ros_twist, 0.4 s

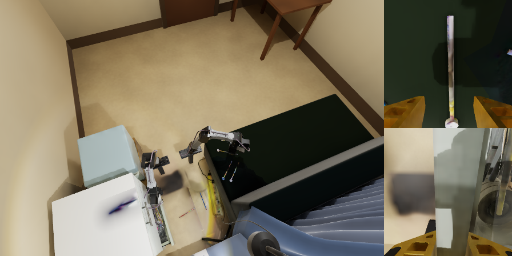R 257 -237 183, -1 3 -100, 1 -100 -3, 19. L 174 472 354, -1 0 -100, 83 -56 -1, 42. Camera 609 -64 1914, -43 17 -89, 36 93 0

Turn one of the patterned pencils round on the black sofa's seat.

right_twist: {linear: {x: 0.000, y: 0.000, z: 0.000}, angular: {x: 0.00, y: 0.00, z: 0.00}}
right_gripper: {position: 0.000}
left_twist: {linear: {x: -0.041, y: -0.057, z: -0.064}, angular: {x: 0.00, y: 0.00, z: 0.00}}
left_gripper: {position: 0.042}
